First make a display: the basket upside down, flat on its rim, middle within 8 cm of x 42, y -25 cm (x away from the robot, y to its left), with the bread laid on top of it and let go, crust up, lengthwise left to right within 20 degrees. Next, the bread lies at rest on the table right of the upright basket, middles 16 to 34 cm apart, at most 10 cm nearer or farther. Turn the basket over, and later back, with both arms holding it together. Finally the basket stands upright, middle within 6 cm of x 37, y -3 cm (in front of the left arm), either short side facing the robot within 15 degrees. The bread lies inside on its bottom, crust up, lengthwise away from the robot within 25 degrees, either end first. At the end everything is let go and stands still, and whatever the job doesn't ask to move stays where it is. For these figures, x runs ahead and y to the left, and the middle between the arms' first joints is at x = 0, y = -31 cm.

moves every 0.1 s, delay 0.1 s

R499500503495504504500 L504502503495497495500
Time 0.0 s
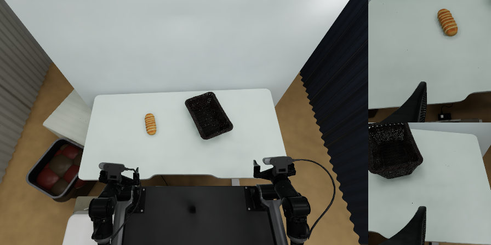C562 R584703315499562579599492508100 L434711313501568573599508492100

R498500506491508509500 L508504506489494489500
R497499509487511513500 L512506509485492485500
R497498511486512514500 L514505510484490482500
R497498512486513514500 L515503512485489482500
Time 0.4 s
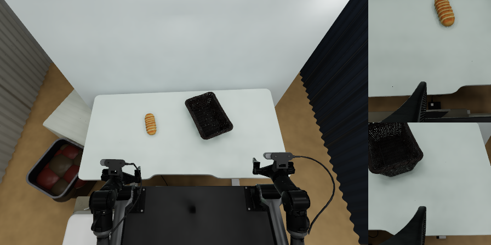C562 R583704317499569572600501501100 L436714314504577564600497497100

R497499512486514514500 L514501513486488482500
R497499513487514514500 L514500514486488483500
R496499514487514514500 L514500515486487483500
R496500515487514514500 L515501515486487484500
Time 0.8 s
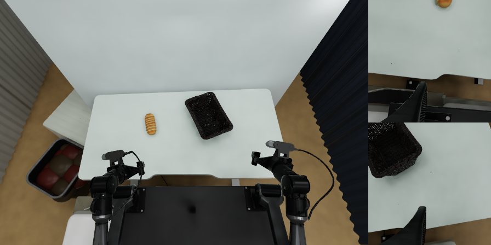C562 R583703321497579562598515485100 L440716316512586549597480511100

R496501516486515514500 L516501516486487484500
R496501517486515514500 L515501516486486484500
R497501518487515513500 L516501517487485484500
R498502519487515512500 L516501517487485485500
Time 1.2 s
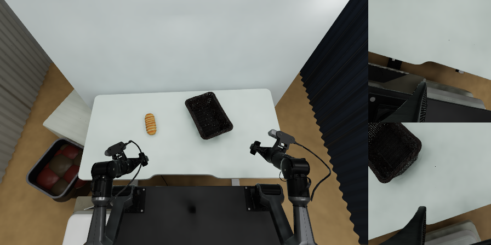C562 R581703326493586550590527467100 L445718319521591535590468530100

R496503520487516514500 L515501518486484485500
R496503520487516514500 L516501518486484486500
R497504521488516513500 L516501519486484486500
R496505522488516513500 L515501520486484486500
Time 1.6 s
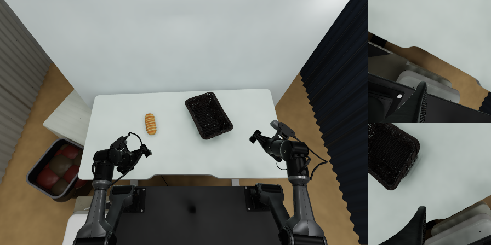C562 R580704333488591540579533448100 L450719322530593524578462550100

R496506522487517513500 L516501520485484486500
R496506524488517513500 L516501521485484487500
R497506524488517513500 L516502522485483487500
R497507525488517513500 L515503522485482488500
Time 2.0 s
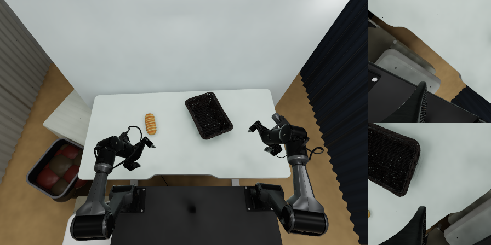C562 R579706341481593531563535431100 L456720327539591513563463568100

R496508525488517513500 L516503522485482488500
R496510525487517513500 L516503523485482488500
R496510525487517513500 L516504524485482488500
R496511526487517512500 L516504525485482489500
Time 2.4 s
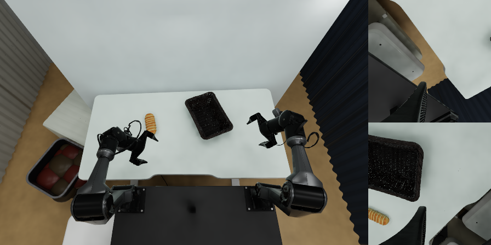C562 R578709350473594523544533416100 L461721333549587504545471585100

R496512526487517512500 L516505525484482489500
R496513527488518512500 L515505526484482490500
R496513527488518513500 L516506526484482490500
R496514528488518513500 L516506526484482490500
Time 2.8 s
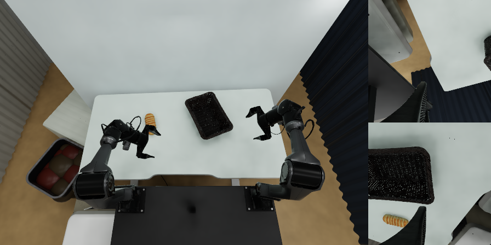C562 R577713359465592517523526406100 L466723340558582498525484596100

R496515528488517513500 L517507526484482490500
R496515529488517512500 L517507526483482490500
R496516529488518512500 L518508526483483490500
R496517529487518512500 L518509527483483490500
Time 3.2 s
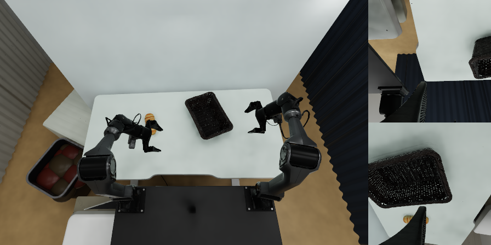C562 R576717368458590514505518402100 L471726347565576497507498600100

R495517529487518513500 L518509527483482490500
R495518529487518513500 L517510528483482491500
R495518528487517513500 L517510528482482491500
R494518528487517513500 L517511528482483491500
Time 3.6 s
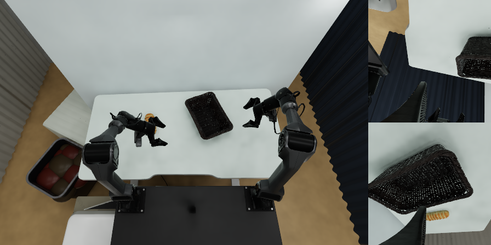C562 R575724379448585512481503402100 L477729356574568496487520597100

R494518528487517513500 L518512528482483491500
R494519528487517514460 L518512528482482491460
R494519528487517514460 L518513529482482491460
R493520527487517514463 L518513529482482491463
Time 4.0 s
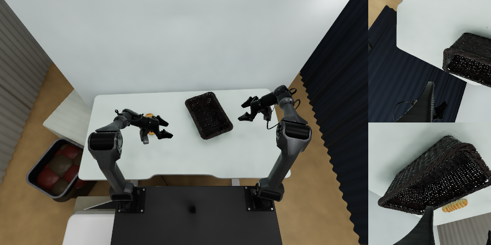C562 R573731389440579513464488408076 L482733365580560498472540587077

R493520527487517514482 L518514529482483491482
R493519527487517514493 L518515529482483491493
R493519528487516514500 L517515529481483491500
R493519527487516515500 L517515528481483491500
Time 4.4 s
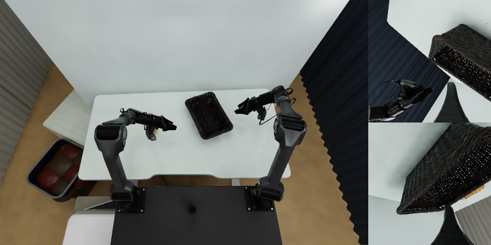C562 R571737398433573515451473417049 L487737373584554502462556574050

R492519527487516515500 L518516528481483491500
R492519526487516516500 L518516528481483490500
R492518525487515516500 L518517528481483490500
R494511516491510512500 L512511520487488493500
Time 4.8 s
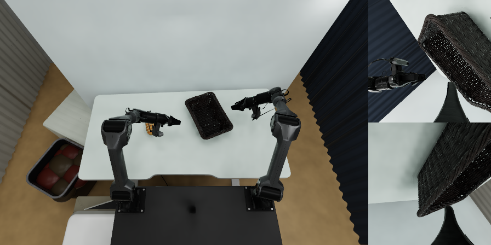C562 R569745409426564520442454433049 L493743384588547508456574550049

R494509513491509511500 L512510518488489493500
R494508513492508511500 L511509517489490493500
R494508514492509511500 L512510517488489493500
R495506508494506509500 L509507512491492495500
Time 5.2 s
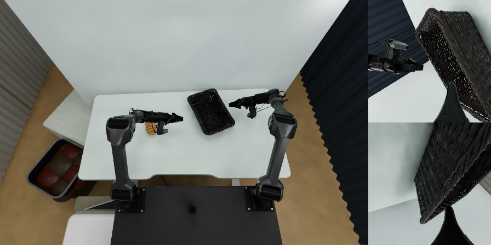C562 R567749415422558524440443444049 L496747390590542514456583535049

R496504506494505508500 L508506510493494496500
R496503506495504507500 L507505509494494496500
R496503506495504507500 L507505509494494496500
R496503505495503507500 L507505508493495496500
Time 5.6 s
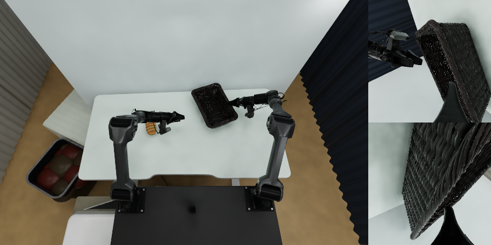C562 R566752418421555527440437450049 L498750393590540517456586526049

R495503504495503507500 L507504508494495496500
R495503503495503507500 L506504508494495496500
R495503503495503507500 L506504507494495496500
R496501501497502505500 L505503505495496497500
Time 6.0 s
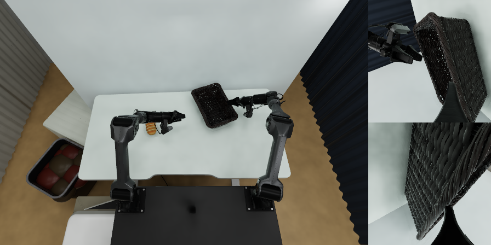C562 R566753420419552529441433455048 L499751396590539519458589519049

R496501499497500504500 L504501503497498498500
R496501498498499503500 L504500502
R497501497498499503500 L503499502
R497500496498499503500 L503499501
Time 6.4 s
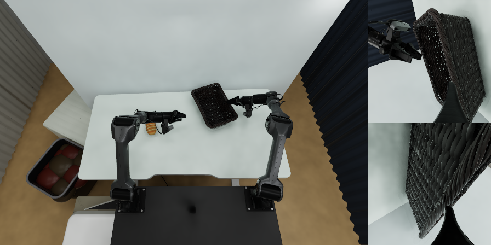C562 R565753421419550530442431457048 L499752397590538520458589517049

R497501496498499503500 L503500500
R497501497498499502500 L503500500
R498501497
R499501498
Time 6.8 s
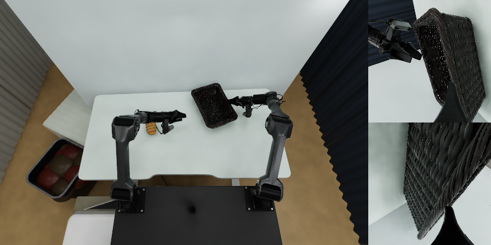C562 R565753421418549529443430457048 L500752397590538520459590515049

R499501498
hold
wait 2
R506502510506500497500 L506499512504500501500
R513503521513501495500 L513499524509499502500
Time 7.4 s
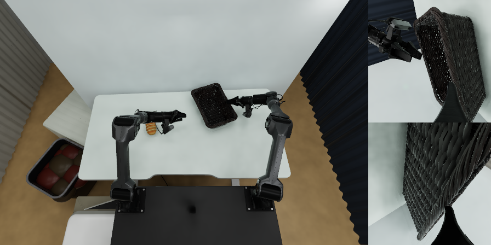C562 R565753421418549528443430457048 L500752397590538521459590515049

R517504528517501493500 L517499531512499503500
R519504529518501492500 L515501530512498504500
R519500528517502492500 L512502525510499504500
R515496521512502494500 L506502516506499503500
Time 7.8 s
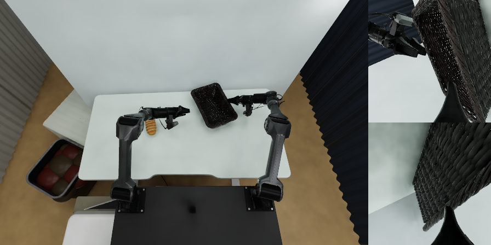C562 R567756426419549533441438448048 L505752405590537525458587524049

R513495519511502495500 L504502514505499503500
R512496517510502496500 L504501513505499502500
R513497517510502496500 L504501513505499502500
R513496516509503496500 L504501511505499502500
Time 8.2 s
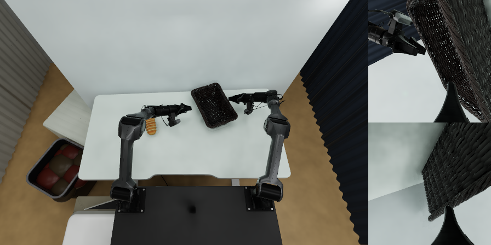C562 R570756430421549538439446442048 L508752410589537528456585529049

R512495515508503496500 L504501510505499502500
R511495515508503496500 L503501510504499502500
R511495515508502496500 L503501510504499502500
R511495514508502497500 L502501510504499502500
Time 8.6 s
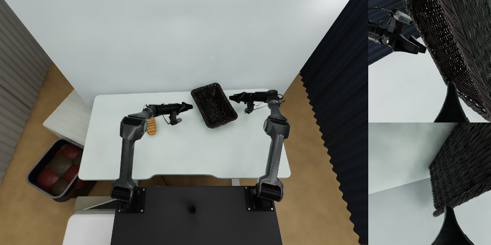C562 R571757433423549540437450440048 L509752413588536529455583532049

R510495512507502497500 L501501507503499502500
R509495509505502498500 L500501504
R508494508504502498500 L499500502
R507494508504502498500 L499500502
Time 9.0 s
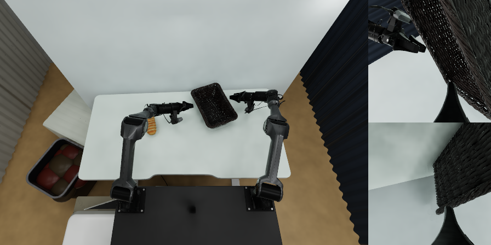C562 R572757434423549542437454438048 L510752415588536531454582534049

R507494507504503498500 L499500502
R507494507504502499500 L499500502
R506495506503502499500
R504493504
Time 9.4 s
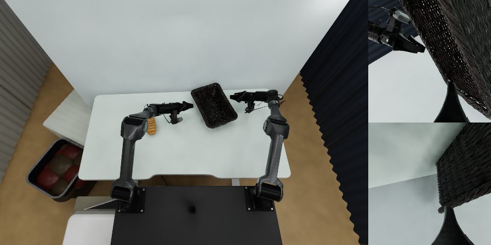C562 R573757435424549544435455438048 L510753415588537531454582534049

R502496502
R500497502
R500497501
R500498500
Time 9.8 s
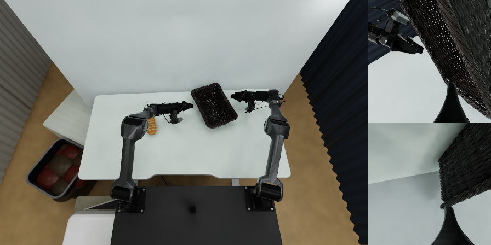C562 R574756436425549545435456438048 L510753415587537531453581534049

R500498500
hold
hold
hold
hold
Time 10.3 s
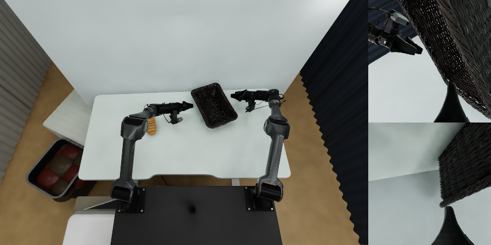C562 R574756436425548545435457438048 L510753415587537531453581534049

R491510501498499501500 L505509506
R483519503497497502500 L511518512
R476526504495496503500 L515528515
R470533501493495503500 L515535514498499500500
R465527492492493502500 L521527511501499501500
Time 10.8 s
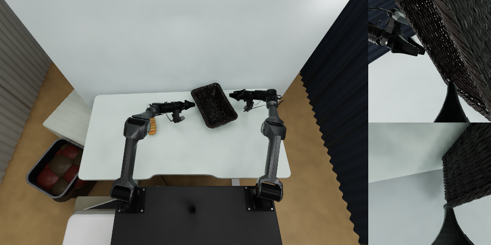C562 R571759439424547545436456437048 L514757419588536532454581536049

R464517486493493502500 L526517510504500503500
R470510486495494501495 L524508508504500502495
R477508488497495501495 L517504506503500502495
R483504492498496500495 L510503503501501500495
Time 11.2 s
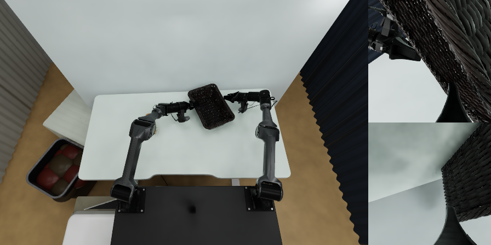C562 R564764438422548540439451438045 L520762424586537535451578539046

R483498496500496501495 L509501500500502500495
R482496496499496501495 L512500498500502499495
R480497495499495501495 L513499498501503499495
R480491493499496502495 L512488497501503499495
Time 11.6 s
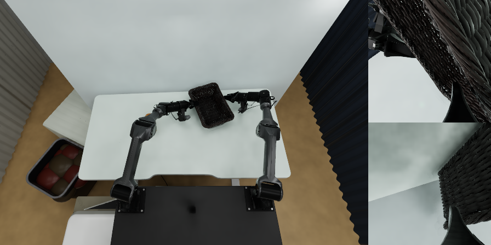C562 R564763438422548541438453437038 L520763426585538537449577539040

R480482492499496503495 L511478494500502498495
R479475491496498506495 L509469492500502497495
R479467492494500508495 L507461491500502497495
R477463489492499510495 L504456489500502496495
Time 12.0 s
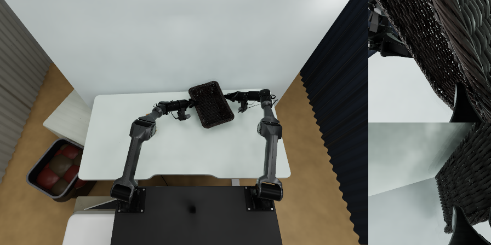C562 R563759437422547541438450439030 L519760426584538537448576538033

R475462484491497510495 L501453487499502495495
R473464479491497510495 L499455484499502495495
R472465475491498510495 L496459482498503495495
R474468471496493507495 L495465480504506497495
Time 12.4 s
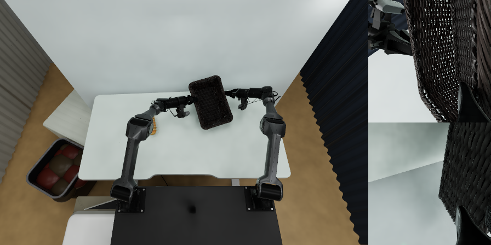C562 R560748434419544539441440445023 L518747424585537538449577538027

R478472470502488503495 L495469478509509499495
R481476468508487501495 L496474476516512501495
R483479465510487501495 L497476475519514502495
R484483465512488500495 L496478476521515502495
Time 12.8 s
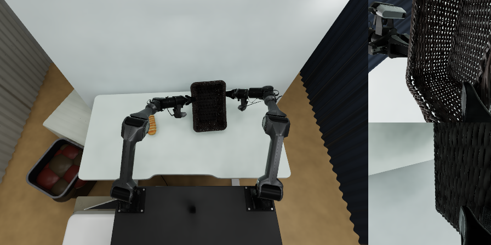C562 R556740426415541534447440440015 L515740418587535535451572549021

R484484466513489498500 L497479475521516502495
R485486468513487496500 L497482475521516502495
R486488469513485494500 L497484475521517502508
R486492470514484494500 L497487475522518503500
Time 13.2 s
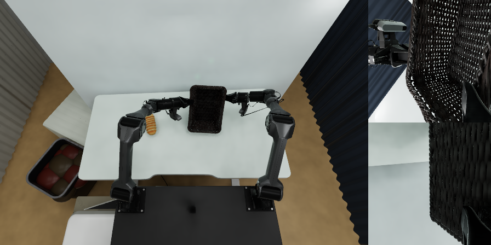C562 R554736416414540530452452427012 L512737412589533531455556569020

R486496467515484495500 L497488474522518503500
R486495466517486497500 L497486473522518503500
R487492467518487498500 L497483472522519503500
R487489469520488499500 L497481472522519503500
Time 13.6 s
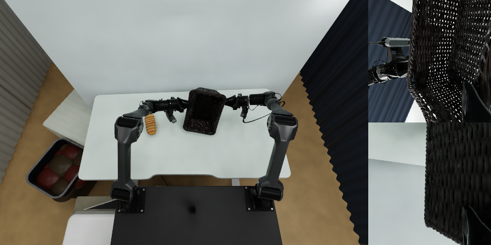C562 R552734407412541525460468414012 L509736407591533524464536586020

R487487472521489499500 L497482473522518502500
R487488474522489499500 L496486472523515502500
R488490476523488498500 L496488471524514503500
R488492478523488498500 L496490470525513503500
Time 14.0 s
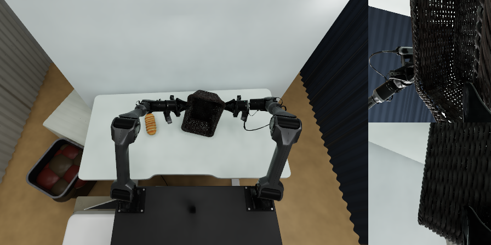C562 R549731399411538525470490405012 L507732400593532518476514596020

R488493478523488497500 L496491472525512503500
R489495478524488497500 L495494474526511503500
R489497478524488497500 L494496477526511502500
R490501480524489497500 L493501480526510502500
